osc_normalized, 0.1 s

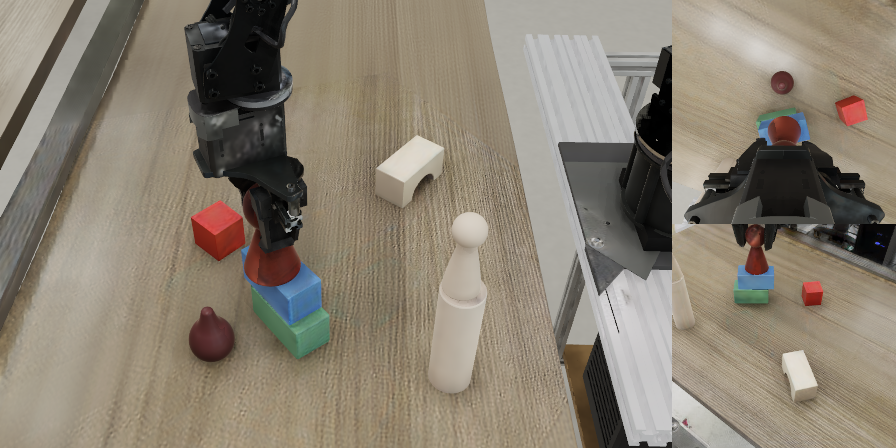R 320 116 111, 0 1 -100, 43 -90 -1, 30. Camera 266 493 460, 2 -72 -69, -100 -2 0

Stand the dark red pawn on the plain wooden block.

[-0.032, -0.051, 0.017, 0.006, -0.017, 0.007, 0.20]
